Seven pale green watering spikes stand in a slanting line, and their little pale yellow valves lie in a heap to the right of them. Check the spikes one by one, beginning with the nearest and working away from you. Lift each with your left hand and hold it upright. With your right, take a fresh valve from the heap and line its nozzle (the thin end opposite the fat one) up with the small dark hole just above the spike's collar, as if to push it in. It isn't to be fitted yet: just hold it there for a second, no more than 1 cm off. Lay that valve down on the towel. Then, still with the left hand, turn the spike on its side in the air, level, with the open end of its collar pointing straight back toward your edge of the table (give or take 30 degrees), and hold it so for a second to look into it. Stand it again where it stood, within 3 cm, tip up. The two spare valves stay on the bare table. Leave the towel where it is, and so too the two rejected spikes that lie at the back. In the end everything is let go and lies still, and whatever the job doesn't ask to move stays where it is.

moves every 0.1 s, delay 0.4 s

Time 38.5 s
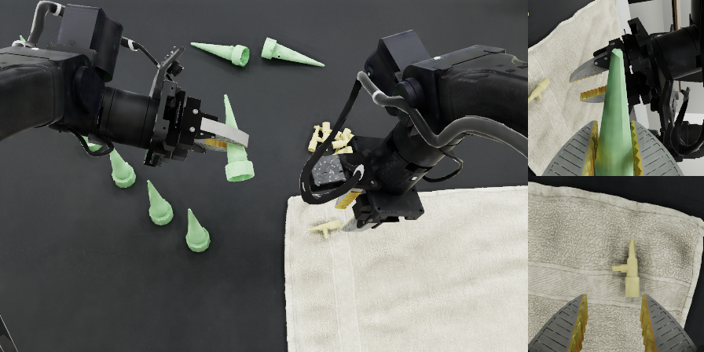C561 R521664324461592490482504598027 L492639335594532492531406486017

L500499498
L500498498
L500499498
L500499498
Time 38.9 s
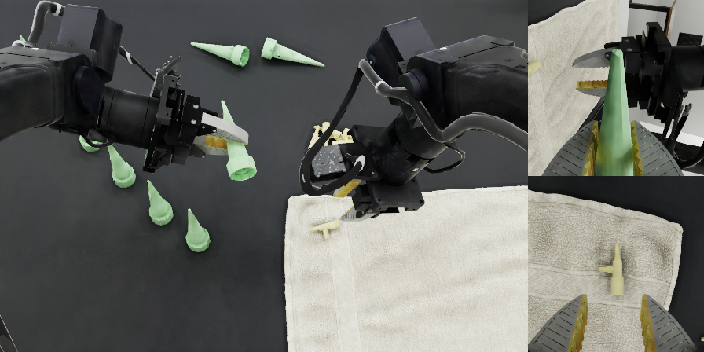C561 R521662325460592493482500598027 L492639335594532492533406506017

L500499498
L500499498
L500499499
hold
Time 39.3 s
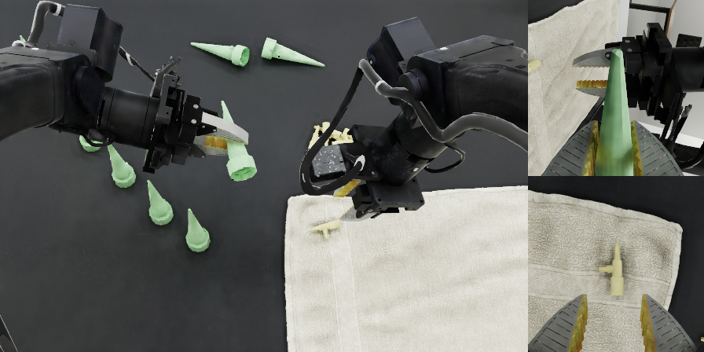C561 R521661325460592493482500598027 L492639335594532492533406508017

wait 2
L500499499512504498490
L500499499524507497490
L500499500538512495490
L500498500548515494490
L500497502555517493490
L500497502557518493490
